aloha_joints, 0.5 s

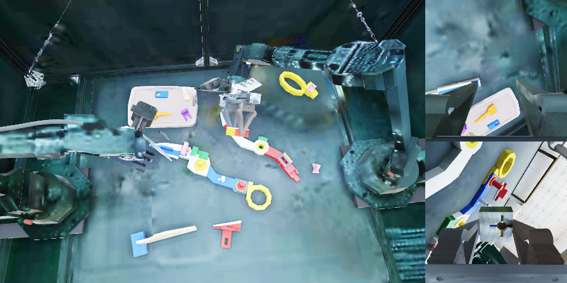R joints -41 37 -8 53 100 -71, 133 -62 109, -88 18 -43, -46 -43 77, 43. L joints 6 -6 29 15 83 -65, 71 229 144, 24 28 -93, 38 86 35, 54. Camera -168 27 795, 37 -3 -93, -9 -100 -1
[0.098, -0.109, 0.504, 0.260, 1.449, -1.127, 0.98, -0.721, 0.644, -0.135, 0.930, 1.742, -1.232, 0.78]

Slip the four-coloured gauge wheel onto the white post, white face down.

[-0.367, 0.096, 0.248, 0.662, 1.659, -1.577, 1.00, -0.485, 0.701, 0.095, 1.509, 1.807, -1.034, 0.55]
